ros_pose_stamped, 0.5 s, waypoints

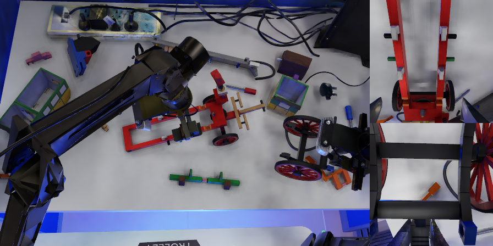R 216 -378 103, 8 27 -96, 95 -32 -1, 22. L 329 -51 102, 5 -26 -96, 98 17 1, 88. Camera -4 10 856, 38 -7 -92, -4 -100 6
right_pose: {position: {x: 0.2159, y: -0.3780, z: 0.1034}, orientation: {x: -0.803, y: -0.578, z: -0.114, w: 0.087}}
right_gripper: {position: 0.0219}
left_pose: {position: {x: 0.3287, y: -0.0511, z: 0.1023}, orientation: {x: 0.638, y: 0.758, z: -0.084, w: 0.105}}
left_gripper: {position: 0.0878}

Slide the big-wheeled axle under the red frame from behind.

right_pose: {position: {x: 0.2159, y: -0.3779, z: 0.1035}, orientation: {x: -0.803, y: -0.578, z: -0.114, w: 0.087}}
right_gripper: {position: 0.0000}
left_pose: {position: {x: 0.3296, y: -0.0641, z: 0.0613}, orientation: {x: 0.641, y: 0.755, z: -0.087, w: 0.104}}
